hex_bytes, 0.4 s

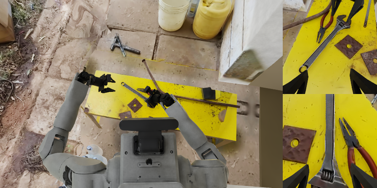R 38 1316 510, -52 77 38, 58 0 81, 61. L -189 1217 551, 78 62 1, 0 2 -100, 61. Camera 1383, -1 93 38, 100 1 0

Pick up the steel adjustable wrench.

7E381393181B7EA80163B800800800800800800541
